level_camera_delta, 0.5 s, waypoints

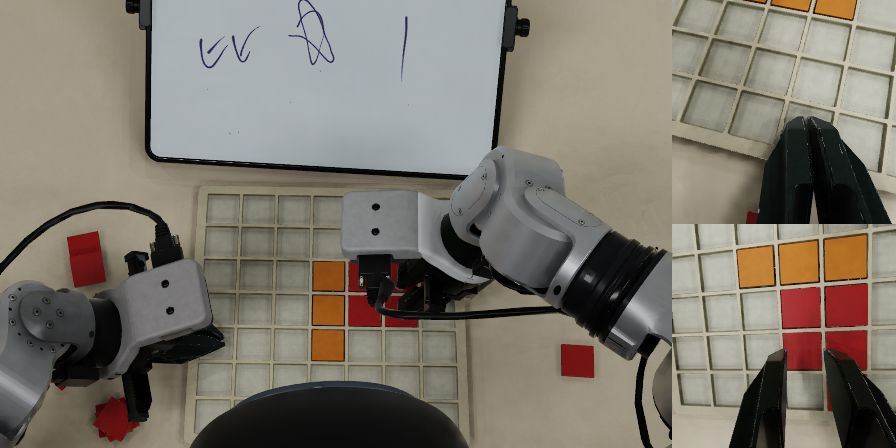R 69 833 292, -38 92 -10, 3 13 99, 22. L -83 850 260, 69 70 17, 23 1 -97, 2. Camera 864, 2 92 39, 100 -2 0

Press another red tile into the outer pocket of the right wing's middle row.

R496515496500500499487 L500503497498500500500
